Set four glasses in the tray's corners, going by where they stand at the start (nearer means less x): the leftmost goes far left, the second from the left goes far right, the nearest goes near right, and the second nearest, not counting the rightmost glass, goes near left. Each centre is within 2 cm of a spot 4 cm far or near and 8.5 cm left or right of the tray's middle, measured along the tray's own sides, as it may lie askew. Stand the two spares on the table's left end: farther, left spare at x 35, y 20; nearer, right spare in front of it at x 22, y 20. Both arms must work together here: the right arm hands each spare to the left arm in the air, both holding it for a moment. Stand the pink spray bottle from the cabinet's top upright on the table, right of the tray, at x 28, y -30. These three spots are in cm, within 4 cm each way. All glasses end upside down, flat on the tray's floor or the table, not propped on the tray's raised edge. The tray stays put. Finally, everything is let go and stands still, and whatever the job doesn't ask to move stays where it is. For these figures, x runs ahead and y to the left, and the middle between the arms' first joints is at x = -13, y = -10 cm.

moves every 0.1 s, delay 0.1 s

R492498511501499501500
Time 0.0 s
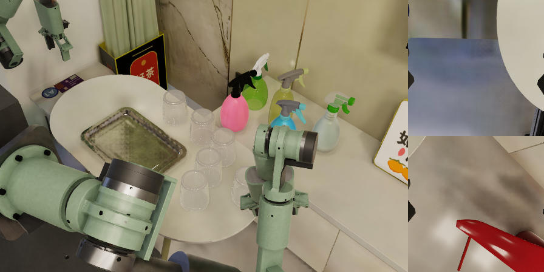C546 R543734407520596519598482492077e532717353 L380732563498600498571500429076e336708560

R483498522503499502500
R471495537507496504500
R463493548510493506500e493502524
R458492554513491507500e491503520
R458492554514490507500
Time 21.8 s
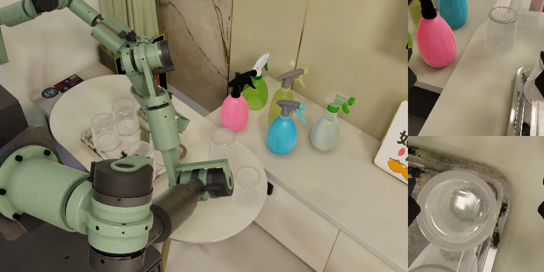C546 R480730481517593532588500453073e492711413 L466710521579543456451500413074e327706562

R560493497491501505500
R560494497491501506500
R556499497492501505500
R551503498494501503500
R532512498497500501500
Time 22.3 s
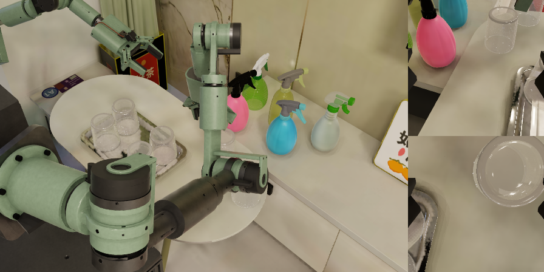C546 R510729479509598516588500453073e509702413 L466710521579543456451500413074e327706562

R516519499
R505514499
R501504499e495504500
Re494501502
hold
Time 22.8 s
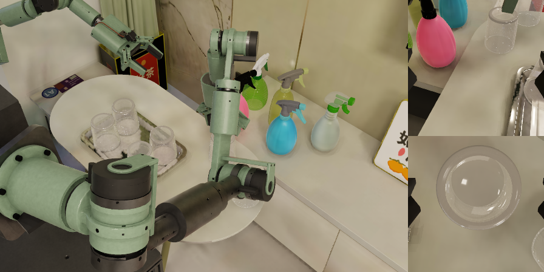C546 R514734479509598516588500452073e511703410 L466710521579543456451500413074e327706562

hold
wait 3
R501510500
R502519499
R501523499
R500523500
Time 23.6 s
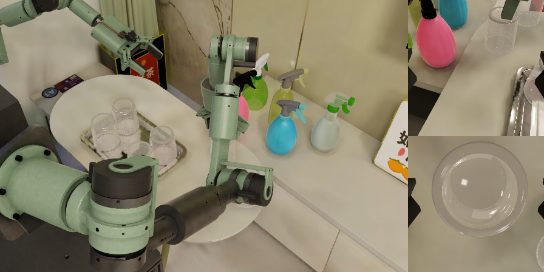C546 R514740479508598516588500452073e510706408 L466710521579543456451500413074e327706562

R500517500
R500512499
R500506499e493504499
Re494502501
hold
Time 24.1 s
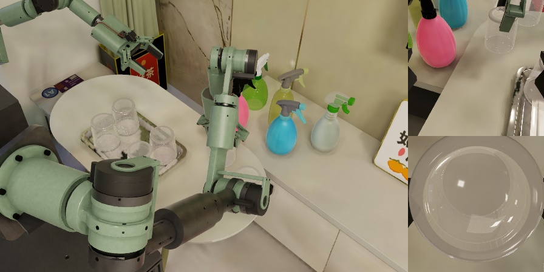C546 R514745479509598516588500452073e508710406 L466710521579543456451500413074e327706562

hold
hold
R500500501500500500493
R499500501500500500493
R500499500500500500493
R500499500500500500486
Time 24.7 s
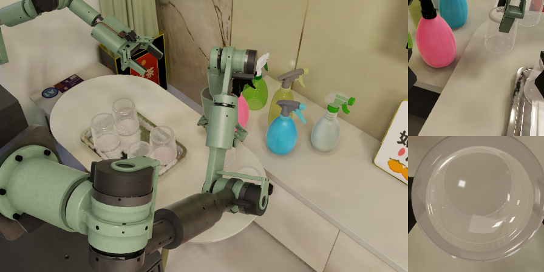C546 R514745479508598516588500453066e508709407 L466710521579543456451500413074e327706562

R499488500500500500486
R499475501500500500493
R486460507503500505493
R472450512505500510493e489479525
R456456518508500515490e478486523 L499497489
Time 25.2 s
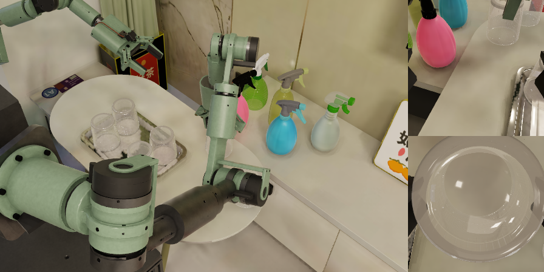C546 R508731481501598519588508453066e506705412 L466710521579543456451500413074e328706562

R445466523510500518490 L498494477
R441474523510499518490 L500492462
R442477522509500517490 L502491452
R455483517506500511490 L512497453
R468488512504499506490 L522504458
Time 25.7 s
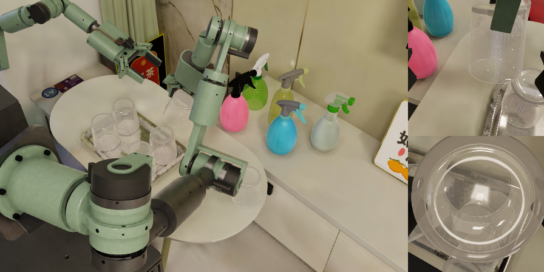C546 R483718491476591533581538456066e495702419 L467707505579543456452500412074e333709559

R484493506502500503490 L521507472
R495497502e506499499 L517507485e519510484
Re508499498 L509505494e510506490
L503501497
hold
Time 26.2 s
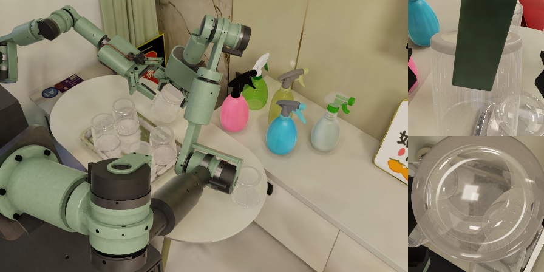C546 R477715493472589535580542457066e492702420 L475710494579543456451500413074e343714551

hold
hold
hold
L508505496
L516510491
L518509489
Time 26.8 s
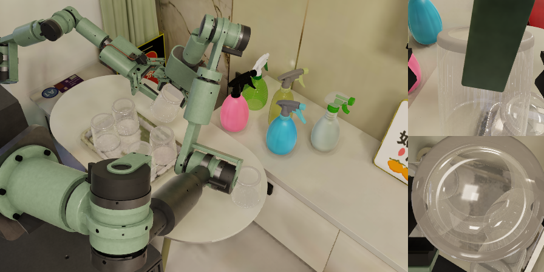C546 R477715493472589535580542457066e492702420 L478712493579543456451500413074e345714550

L517508490
L510504494500500500493
L503500498500500500493
L500499500500500500486
L500499500500500500486
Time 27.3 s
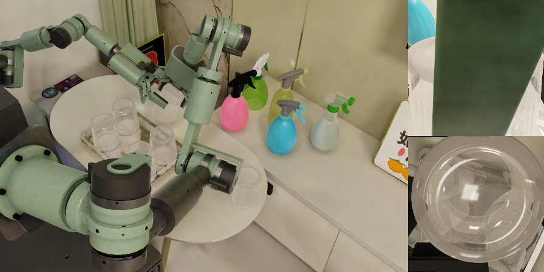C546 R477715493472589535580542457066e492702420 L482714490578543456451500413070e349715547

L500500500500500500493
L500500500500500500493
L500500500500500500493
hold
R500500500500500500514
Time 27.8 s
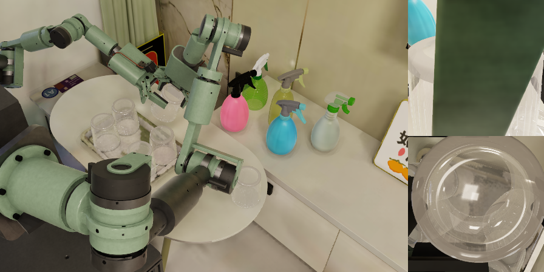C546 R477715493472589535580542457066e492702420 L482714490578544456451500413070e349715547

R500500500500500500510
R500500500500500500509
R500500500500500500505
R504490496
R507480491e515488504
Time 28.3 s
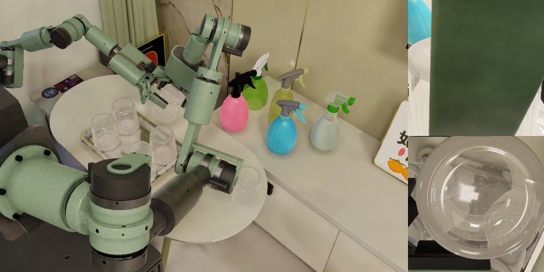C546 R477714493472589535580542457073e494701420 L482715490578544456451500413070e349715547

R517475482499500498500e523485503
R526475474498499495500
R535492467497500493500 L491490505
R541510462496500492500 L483481510500499499490
R543520459494500490500 L470481525499497496490
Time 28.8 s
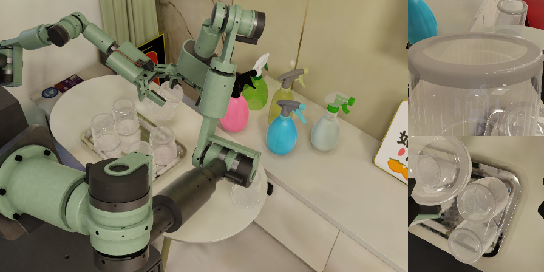C546 R492707478480593532583533455073e505697418 L479710492579543456452500413070e342715549

R543522459494500489500 L459486537498496494490
R544523459494501489500 L455501546497495492490
R544523459494501489500 L456512547496494491490
R543523459494500490500e534509464 L455519549495493492490e417509486
R543523459494500491500e534509460 L456519548495493491490e422502483
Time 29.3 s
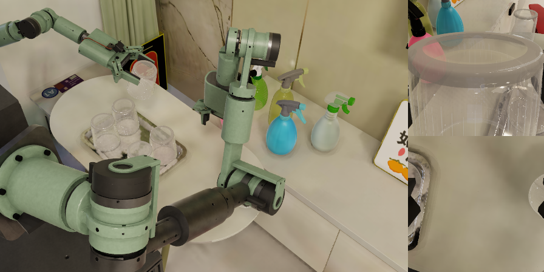C546 R514719457498598521588511453073e519703403 L457710515588528462459503409070e311717550

R541525462495500492500 L457520548494492490490
R538528464496500493500 L457520549494492491490
R524528477498501496500 L457520549494493492490
R511528489 L457520547493494492490
R503516496e506505483 L463529539494495493490
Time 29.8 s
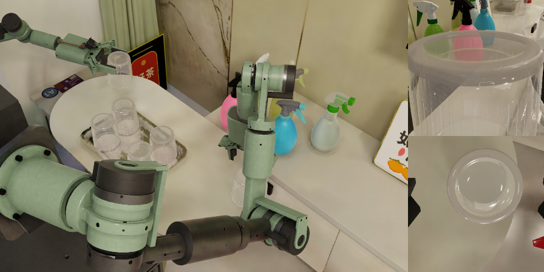C546 R528731443508598516588501452073e529709386 L437718538595510471470504405070e284719539

R501505498e508498491 L468538533495496493490e503528454
L482536518496498496490e511522467
L494530506497499499490
L499516500
L500503499
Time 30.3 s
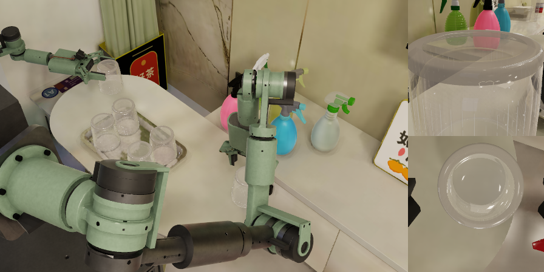C546 R529734442508598516588500452073e530711382 L426736550597502475475500403070e284729522

hold
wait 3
R501509499 L500506500
R502519499 L500511500
R501523499 L501511500
R500522499 L501508500
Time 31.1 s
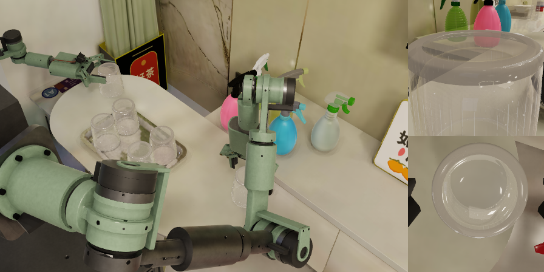C546 R529740442508598516588501452073e529713379 L426739550597502475475500403070e285730521

R500517499 L500506500
R500512499 L500505500
R500506500 L500502500500500500514
L500500500500500500506
L500500500500500500506
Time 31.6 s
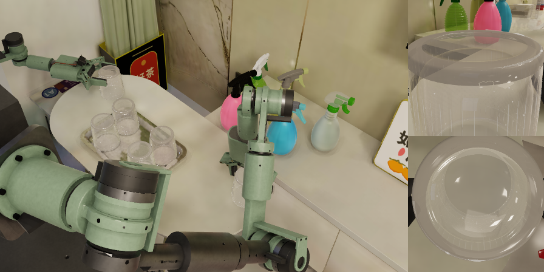C546 R530745442508598516588501452073e528716375 L426741550597501475475500403072e286731520

hold
hold
hold
R500500500500499500493
R500499500500500500493
R499499500500500500493
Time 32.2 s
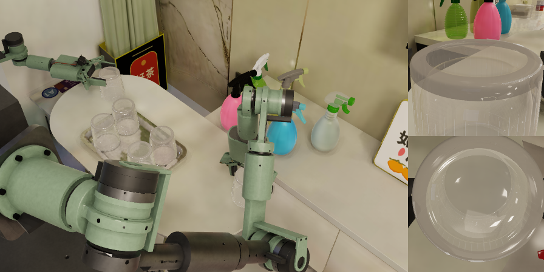C546 R529745442508598516588501452068e528715376 L426741550597501475475500403074e286731520

R499500500500500500486
R500490500500500500486
R500479501500500500493
R492465509501500502493 L501487499
R484456516502500503493 L502474498
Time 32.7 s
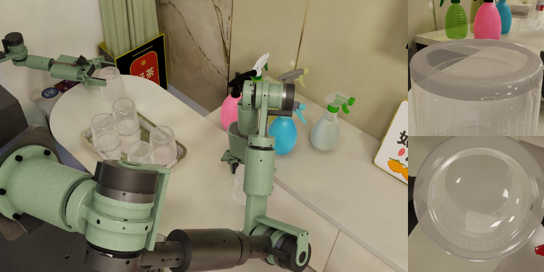C546 R528738443507599515588501452066e528712381 L427738549597501475475499403074e286729522

R472462529504500506490 L511464486502501502500
R462472538505500508490e487484539 L519459474503503505500
R457481542505499509490e482489534 L527465463504505507500
R456485543505499509490 L532473457505506509500e512480542
R455487543506500510490 L535475455506508510500e526480547
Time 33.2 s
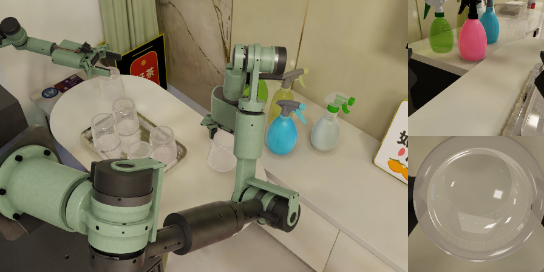C546 R509724462493597523587517453066e522705400 L438721535594513469469498405074e287722536

R455487543506499511490 L535476456508508510500
R455488543506499510490 L536476455508508511500
R455487543506500510490 L536475455507508511500
R457488540505500509490 L538477455507507509500e580499516
R460488538504500507490 L540480455506507508500e585497508
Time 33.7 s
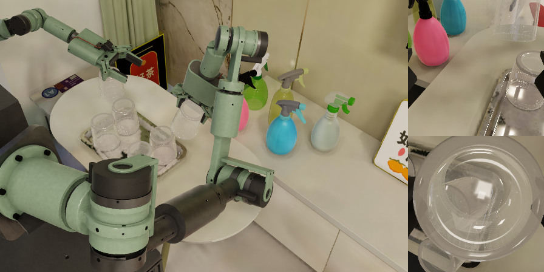C546 R489718482477592532582536456066e510703411 L454711514586533460458499409074e310715553

R469491529502500504490 L542489459504506506500
R478494521501500502490 L543497464503504505500
R489497510 L532505475502502503500
R497498503e492500503 L522505485
Re494501501 L511505494
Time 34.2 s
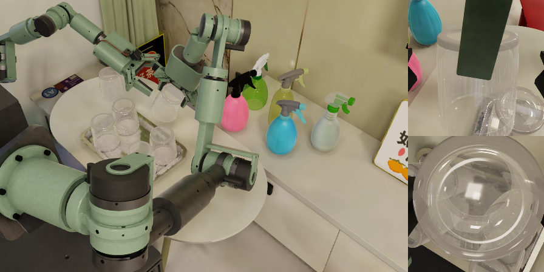C546 R478715493472590535580542456066e501700418 L474710496579544457452500412074e342714551

L503501498
hold
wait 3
L509503495
L518506490
L519508488
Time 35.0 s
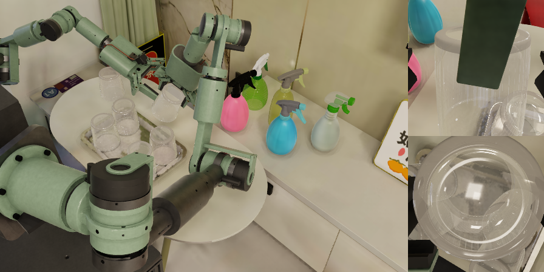C546 R478715493472589535580542456066e500700418 L478712493579544457452500412074e345715549

L517508490
L510505494499500500493
L503500498499500500493
L500499500500500500486
L500500500500500500486
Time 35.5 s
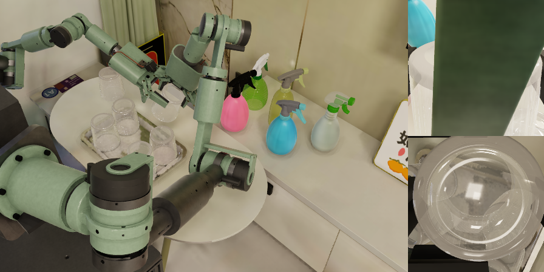C546 R478715493472589535580542456066e500700418 L482714490579544456452499413070e350715546

L500500500500500500493
L500500500500500500493
L500500500500500500493
hold
R500500500500500500514
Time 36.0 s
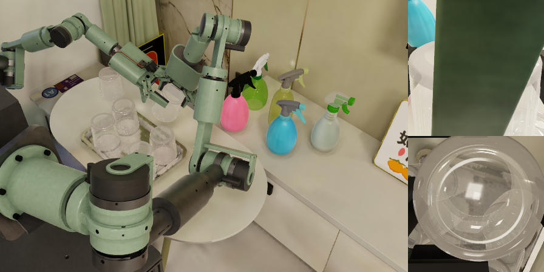C546 R478715493472589535580542456066e500700418 L482714490579544456452499413070e350715546

R500500500500500500510
R500500500500500501509
R500499500500500500505
R503489495
R507480491
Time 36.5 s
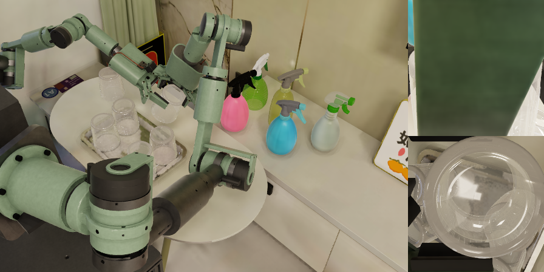C546 R478713493472589535580542457073e502700418 L482715490578544456451499413070e350715546

R519476493505501494500
R530476494509503487500
R539494502513505480500 L489496505
R544510510516506476500e509527475 L479491511500500499490
R545519511517506474493e505537466 L464492519499498496490
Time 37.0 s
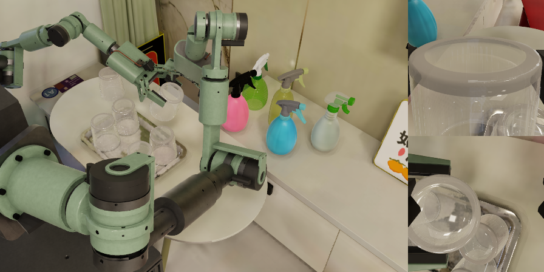C546 R494707493499585553587527458073e508702412 L478712492579543456451500413070e342716547

R543521512517507473493 L452495523498496495490
R544524514516507474493 L446502525497495494490
R544525517516506475490 L444506526497495493490
R533522516510504484493 L443509526497495493490
R521519515504502493494 L443508525496494492490e411500477
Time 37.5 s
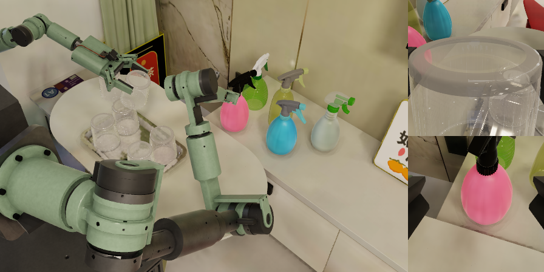C546 R515719501537559571588501453059e511719393 L451711505587530461458502409070e308719546

R510509510502500497500 L443508525495494492490e410491474
R502504502 L442509525495494492490
L443509526495493492490
L442509525494493493490
L444515525494494494490
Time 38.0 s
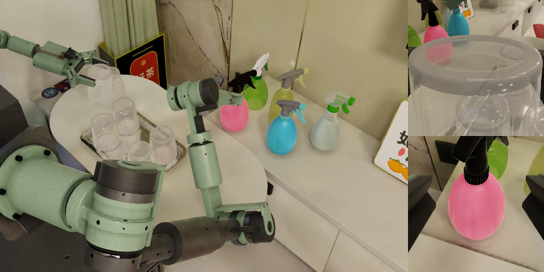C546 R518721504539557572588499453057e511721390 L422714518594513469468504405070e269713532

L446521524493495493490
L460534516494495494490e493529421
L474545510495496495490
L488539504497498497490
L497530501
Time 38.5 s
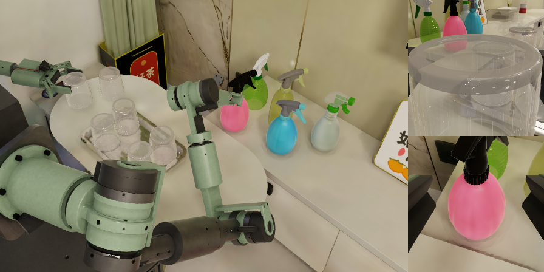C546 R518721504539557572588499453057e511721389 L404732527597502476476500403070e259719504

L500514499
L500503499
hold
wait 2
R506505512500500500493 L500505500
R511511524500500500493 L500511500
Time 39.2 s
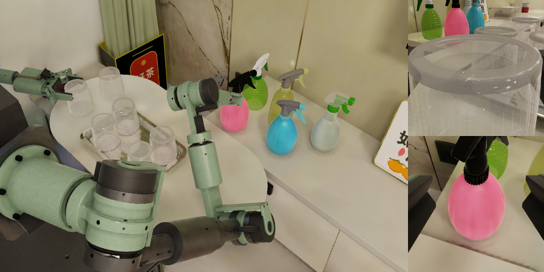C546 R519722506539557572588500453057e511721390 L404736526597501475475500403070e261722500

R513517529500500500493 L500511500
R515521530 L500509500
R513518525 L500506500
R510514519 L500504500
R505507510 L500502500500500500514
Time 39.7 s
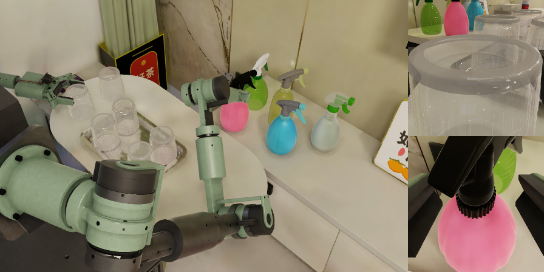C546 R526731519539557572588500453049e511719392 L404741527597502475475500403070e263723499

R501502502 L500501500500500500507
L500500500500500500506
hold
hold
hold
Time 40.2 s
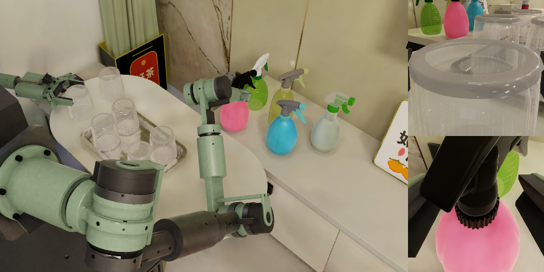C546 R526731520539557572588500453049e511719393 L404741527597501475475500403074e262723500

R500500501500500500493 L500492500
R500500501500500500493 L500484500
R500499501500500500486 L500475500
R500499501500500500486 L500467500
R500500500500500500486 L500469500
R500500500500500500486 L499474500e494494505
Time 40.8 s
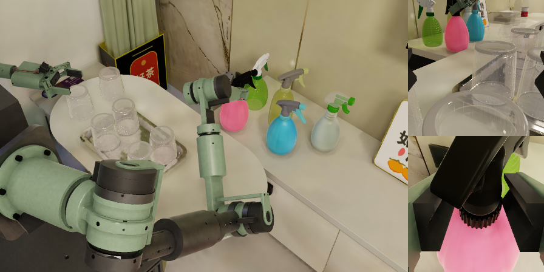C546 R526731520539557572588500453029e511718394 L404726527597500475475500403074e259720502

R500489499499501500486 L499487500e498498501
R500477498500501500493 L500497501
R494470487500497500493
R489470474500495500493
R484482457500488500490
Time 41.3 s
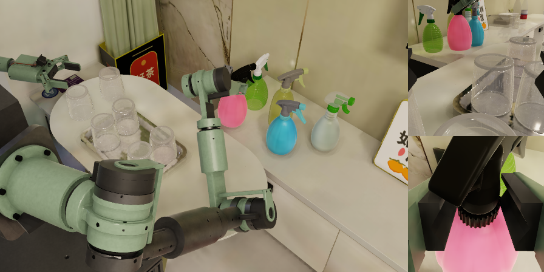C546 R523720515537557573590499456029e515717390 L404723527597501475475500403074e258719504

R479495445500480500490
R480502442500477501490e528513433
R481502445500476501490e527506433
R481502447500475501490
R482501449500475500490
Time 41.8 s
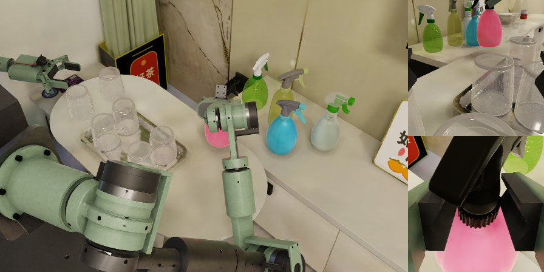C546 R511719486502557582600500498029e527719363 L404723527597501475475500403074e258719504

R482501447499476500490
R481501445499476501490
R480504444500478501490e507490442
R480507443500480501490e500492445
R485516461499488501490
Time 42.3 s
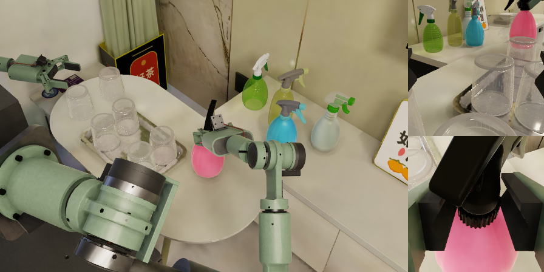C546 R500720458467557575591499542029e535715334 L404723527597501475475500403074e258719504

R493523479499495501490
R497519491
R499513497
R500505500
hold
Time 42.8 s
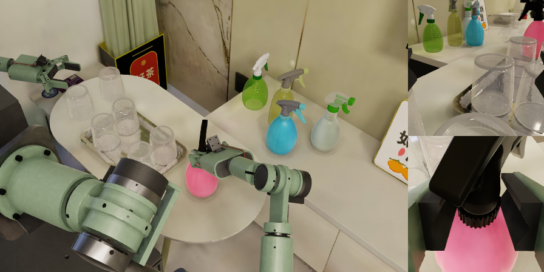C546 R498727452463557573589500545029e532715323 L404723527597501475475500403074e258719504

hold
hold
R500500500500500500540
R500500500500500500540
R500500500500500500540
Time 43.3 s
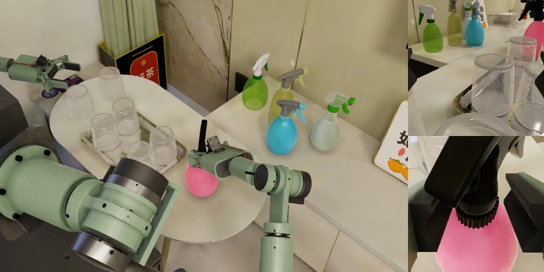C546 R498727452463557573589500545054e532715323 L404723527597501475475500403074e258719504

R500500500500500500521
R503496494500500500508
R505492489
R509486482
R512482477
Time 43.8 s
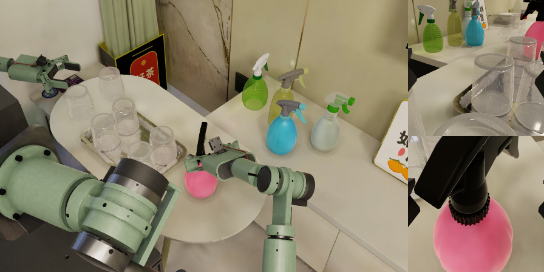C546 R500724448463557573589500545073e533711318 L404723527597501475475500403074e258719504

R514479472
R515477470
R513481474
R510485479e499489482
R505492489e498497492
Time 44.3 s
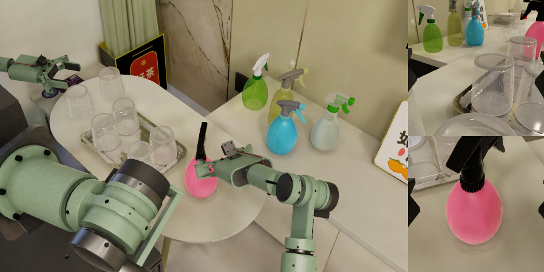C546 R507713435463557573589500545073e536703307 L404723527597501475475500403074e258719504

R501498497
hold
hold
hold
hold
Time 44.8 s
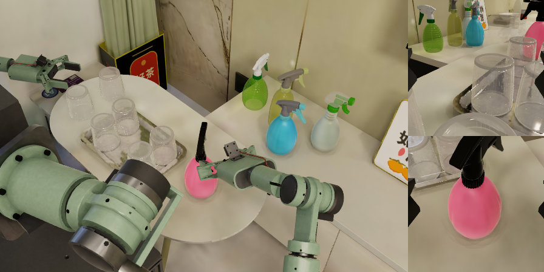C546 R507713434463557573589500545073e535702306 L404723527597501475475500403074e258719504

hold
hold
hold
hold
hold
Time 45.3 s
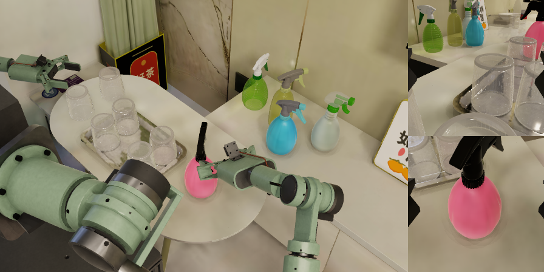C546 R507713434463557573589500545073e535702306 L404723527597501475475500403074e258719504

hold
hold
hold
hold
hold
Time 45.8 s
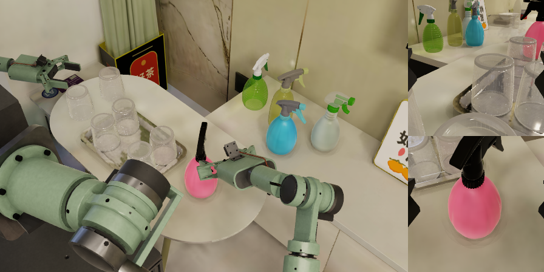C546 R507713434463557573589500545073e535702306 L404723527597501475475500403074e258719504

done
